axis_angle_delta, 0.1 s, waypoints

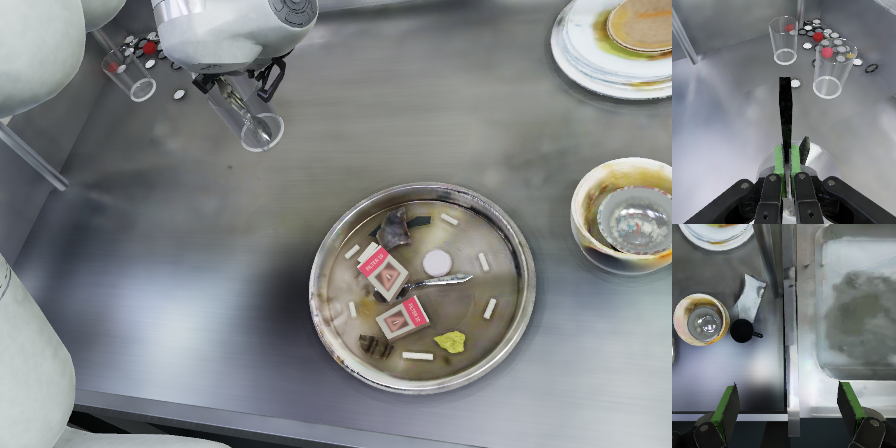R 346 -353 384, 44 1 -90, 3 -100 0, 88. L 651 519 194, 37 75 -55, 91 -40 7, 7. Camera 4 1 721, 51 35 -78, 20 -94 -28

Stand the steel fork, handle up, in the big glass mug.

right position: 0.0 0.0 0.0
left position: 1.5 -0.4 -2.9; rotation: -0.90 0.22 0.38 3.6; gripper: 0.0
